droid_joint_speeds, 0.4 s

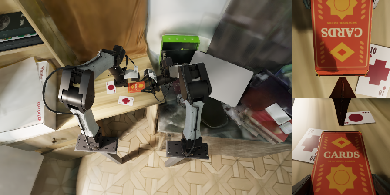R joints 15 121 70 -27 -66 -76, 332 19 48, -16 90 -40, 99 16 -3, 62. L joints -13 103 73 -56 16 67, 319 110 69, 0 -28 -96, -99 -16 4, 0. Camera -153 -23 848, 46 2 -89, 6 -100 1

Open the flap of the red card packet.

[0.00, 0.00, 0.00, 0.00, 0.00, 0.00, 0.59, 0.00, 0.04, -0.06, 0.09, 0.03, 0.00, 1.00]
